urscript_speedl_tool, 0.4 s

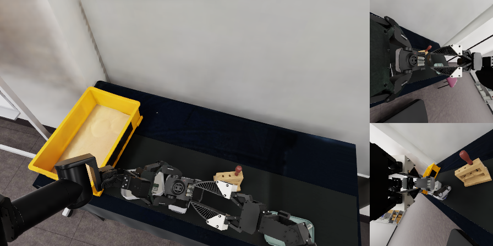R 33 825 256, -77 45 46, -25 44 -86, 47. L -17 865 290, 84 55 5, -23 44 -87, 76. Camera 1058, 0 84 53, 100 0 0

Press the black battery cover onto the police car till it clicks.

speedl(in_tool([0.012, 0.000, 0.015, -0.02, 0.02, -0.01]), a=5) # right
rq_move(254) # right
speedl(in_tool([0.000, 0.000, 0.000, 0.00, 0.00, 0.00]), a=5) # left
rq_move(145) # left
